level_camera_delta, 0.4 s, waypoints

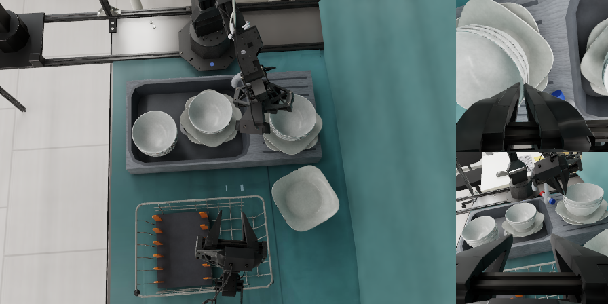R 9 979 141, 3 25 97, 99 14 -6, 44. L 118 1104 446, 26 96 -5, -94 27 20, 2. Camera 1275, 0 96 29, 100 0 0

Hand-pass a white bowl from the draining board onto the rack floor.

R532508545451529551499 L497455499501499500498
